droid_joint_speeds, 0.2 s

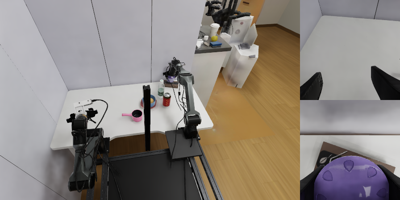R joints -1 139 -124 0 55 0, 580 -318 93, 39 0 -92, -1 -100 0, 70. L joints -3 0 -29 16 67 -16, 102 355 258, 83 19 -53, 24 -97 2, 73. Camera -554 60 963, 70 -11 -70, -16 -99 0

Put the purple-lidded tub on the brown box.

[0.00, 0.09, 0.09, 0.00, -0.16, 0.00, 0.72, 0.00, 0.00, 0.00, 0.00, 0.00, 0.00, 0.31]
